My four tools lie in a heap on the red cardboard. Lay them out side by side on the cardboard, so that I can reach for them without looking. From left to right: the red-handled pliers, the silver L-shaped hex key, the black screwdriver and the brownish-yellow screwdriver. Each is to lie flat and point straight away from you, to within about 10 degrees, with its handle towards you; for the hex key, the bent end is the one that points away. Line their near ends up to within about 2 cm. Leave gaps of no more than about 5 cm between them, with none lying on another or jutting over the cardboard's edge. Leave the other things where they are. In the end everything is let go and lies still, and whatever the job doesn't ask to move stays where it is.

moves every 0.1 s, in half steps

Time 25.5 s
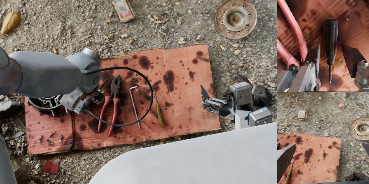C576 R555739318474556578595498532101e606667180 L465801317499600498416500554034e428648292

L498512500
L498508500500500500467
L500504498500500500467
L500502498500500500477
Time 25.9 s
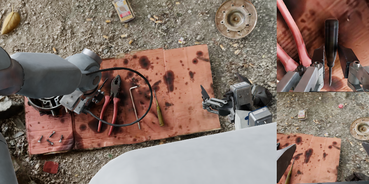C576 R555739318474556578595498532101e606667180 L465803317499600498416500554020e428648292

L500502498500500500481
L500502498500500500481
L500502498500500500481
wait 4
L500476498
L500452498
L529440493500486498490
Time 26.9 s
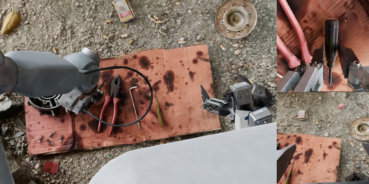C576 R555739318474556578595498532101e606667180 L465797317498600499414499552020e426646292

L560442485500474496490
L584466474499472494490
L582486476501470494490
L559498481500478496490
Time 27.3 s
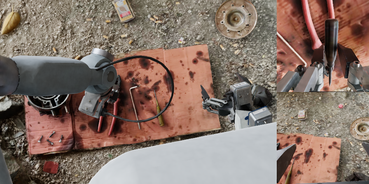C576 R555739318474556578595498532101e606667180 L479792313501600499406501533020e425646292

L559498477500478496490
L565498482500472498490
L561498479498478496490e506538485
L561500481500478496490e504542480
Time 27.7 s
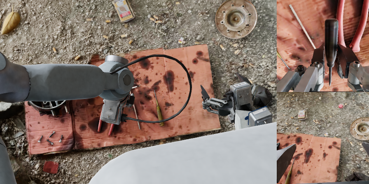C576 R555739318474556578595498532101e606667180 L490792310503600500401503516020e427652290

L563500479502470496490
L561498477500478496490
L561500479500478496490
L558502483502474496490
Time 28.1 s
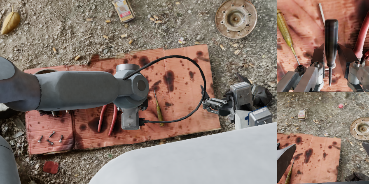C576 R555739318474556578595498532101e606667180 L501792306504600503400505497020e430659287

L559504481500478496490e517546478
L542514485500484498490e515544476
L531522492500488498490
L519524494500490500490
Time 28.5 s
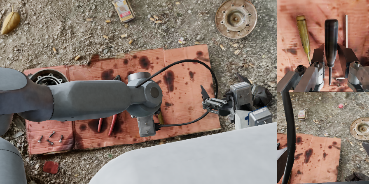C576 R555739318474556578595498532101e606667180 L509796303506600503401506487020e434667284

L512518499500492500490
L512514499500494500490
L508510499e502522482
L506510501e498524480
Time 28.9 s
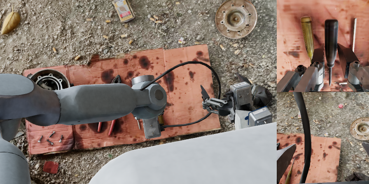C576 R555739318474556578595498532101e606667180 L512798302506600504402506484020e436670282

L500514498
L498514504
L500514504
L502508502
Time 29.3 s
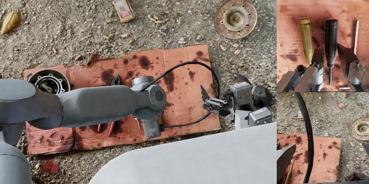C576 R555739318474556578595498532101e606667180 L512801303505600504402506483020e437673280

Le495508489
Le495508491
hold
hold
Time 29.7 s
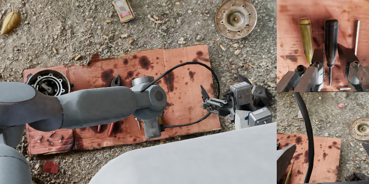C576 R555739318474556578595498532101e606667180 L512801303505600504402506483020e437674279

hold
L498500500500500500514
L498500500500498500511
L498500500500498500509
hold
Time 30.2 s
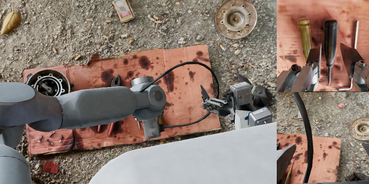C576 R555739318474556578595498532101e606667180 L511801302505600504402506483030e436674279

hold
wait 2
L500476500
L498452498
L479444510500510500500
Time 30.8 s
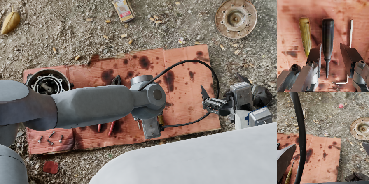C576 R555739318474556578595498532101e606667180 L510796302505600503402506483030e433671279

L460448515500518500500
L439472525500522504534e453468502
L434490526498526504534e464474500
L443500523498522504525
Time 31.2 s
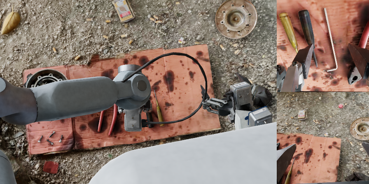C576 R555739318474556578595498532101e606667180 L501791305504600501400505497056e426666280

L438502529500520504508
L443504521500520504500
L443504523500516504500
L460504517500512502500
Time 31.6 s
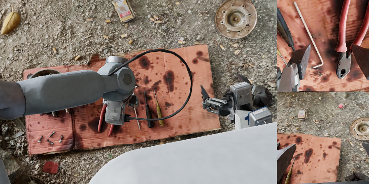C576 R555739318474556578595498532101e606667180 L489792310502600500401502512063e422661281

L468502516500510502500
L473502511500510504500
L474502511500508504500
L479502510500506502500
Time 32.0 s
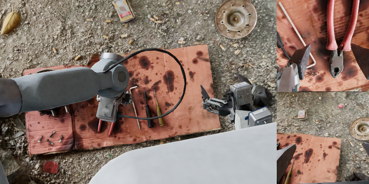C576 R555739318474556578595498532101e606667180 L485792311501600499402501518063e421659282

L481502510500506500500
L481502508500506502500
L481502508500506502500
L483500508
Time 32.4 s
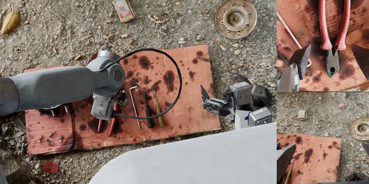C576 R555739318474556578595498532101e606667180 L482792312501600499402501522063e420658282

L487500506
L493500505e505488511
Le507490511
L498500504
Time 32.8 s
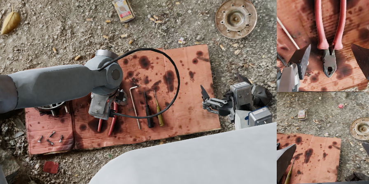C576 R555739318474556578595498532101e606667180 L481792313500600499402500522063e420657283

hold
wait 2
L500516500502502500500
L500530500
L498534496
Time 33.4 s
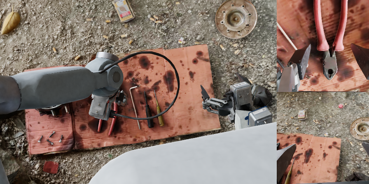C576 R555739318474556578595498532101e606667180 L481796313500600500403500523063e421658283

L498528498
L498518500502500500500
L500514498
L500516496
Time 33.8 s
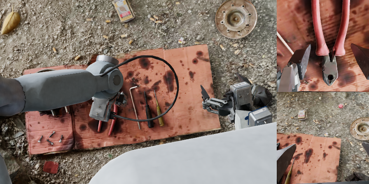C576 R555739318474556578595498532101e606667180 L480799313500600501403500523063e423660283

L500516498
L498516498
L498516500
L500512498
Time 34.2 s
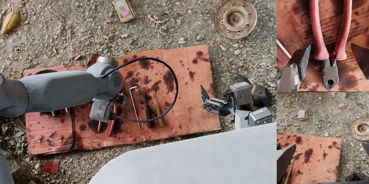C576 R555739318474556578595498532101e606667180 L480802313500600501403500523063e424662283

L500506498500500500460
L500502498500500500460
L500502500500500500460
L500502500500500500460
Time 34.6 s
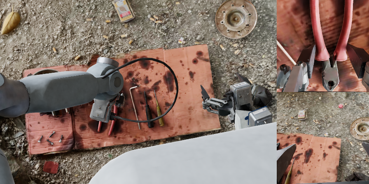C576 R555739318474556578595498532101e606667180 L480803313500600501403500523048e425662282

L500502500500500500460
L500502500500500500460
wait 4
L500480500
L500456500
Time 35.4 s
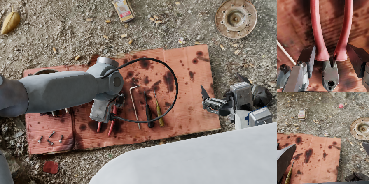C576 R555739318474556578595498532101e606667180 L480801312500600500403500523048e424661282

L510444503500488498490
L521444507500476496490
L528464505501468494490
L525484507501466492490
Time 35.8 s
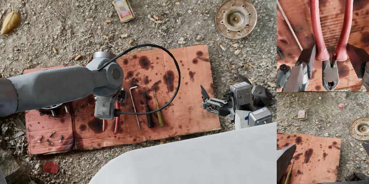C576 R555739318474556578595498532101e606667180 L483793314502600501400502505048e420659281

L524500505501464492490
L520508502501464494490
L514520502500476496490
L508526503500486498490
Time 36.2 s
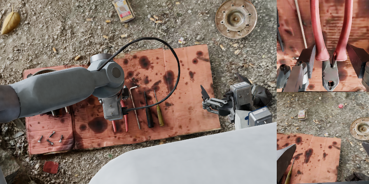C576 R555739318474556578595498532101e606667180 L485795314505600502401505484048e420663278

L506526503500490498490
L508520503500492498490
L506516503500494500490
L506508503
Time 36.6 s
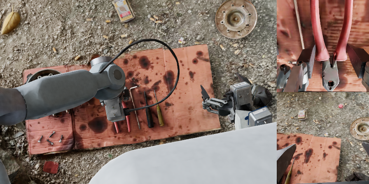C576 R555739318474556578595498532101e606667180 L486800314505600502402506480048e422666278

L503508504
L502510504
L504512502
L504514500
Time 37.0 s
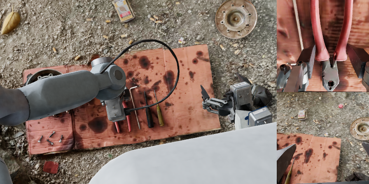C576 R555739318474556578595498532101e606667180 L486802314505600502402506479048e423667278

L502508500
hold
hold
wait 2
L502500500500500498514
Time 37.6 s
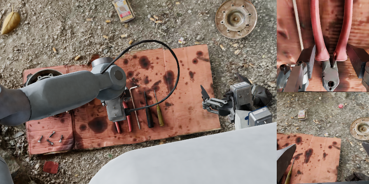C576 R555739318474556578595498532101e606667180 L486802314506600502402506479048e424667278

L502500500500500498513
L502500500500500500511
hold
hold
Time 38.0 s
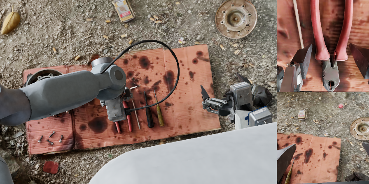C576 R555739318474556578595498532101e606667180 L487803314506600502402506479059e423667278

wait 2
L498476500
L496452498
L515424496
L532408486
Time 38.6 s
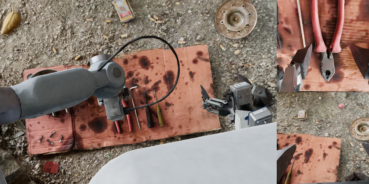C576 R555739318474556578595498532101e606667180 L486793313505600502402505478059e419663278

L545400479500502496511
L543400479500502496511
L527438489500502498508
L514476498e495500495
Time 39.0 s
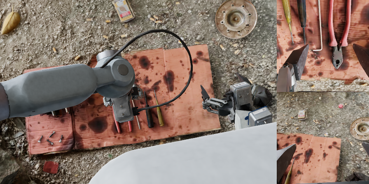C576 R555739318474556578595498532101e606667180 L493778310506600502402506479069e415658279

Le497508492
hold
hold
hold
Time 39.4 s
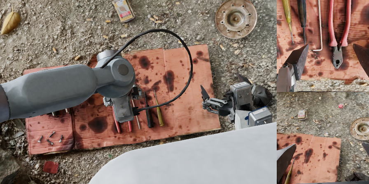C576 R555739318474556578595498532101e606667180 L493778310506600502402506479069e415659278

hold
hold
hold
hold
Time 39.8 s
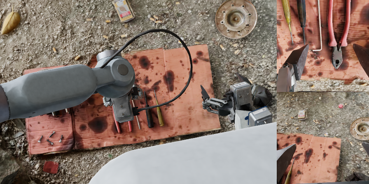C576 R555739318474556578595498532101e606667180 L493778310506600502402506479069e415659278

hold
hold
hold
hold
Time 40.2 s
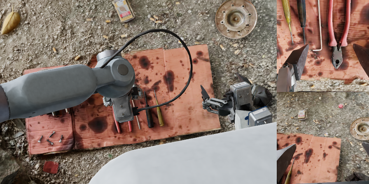C576 R555739318474556578595498532101e606667180 L493778310506600502402506479069e415659278

hold
hold
hold
hold
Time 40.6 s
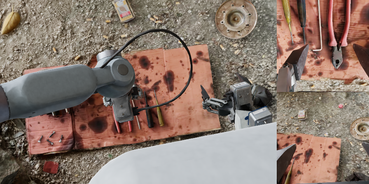C576 R555739318474556578595498532101e606667180 L493778310506600502402506479069e415659278

done
